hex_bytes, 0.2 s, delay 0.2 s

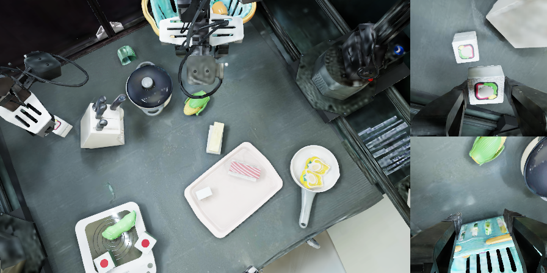R -6 527 307, 0 100 0, -100 0 -2, 44. L -365 578 171, 0 100 -1, 81 0 -59, 37. Camera 700, 0 97 23, 100 0 0

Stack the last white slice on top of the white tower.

80080080080080080043F8158018B38018087FAFFF
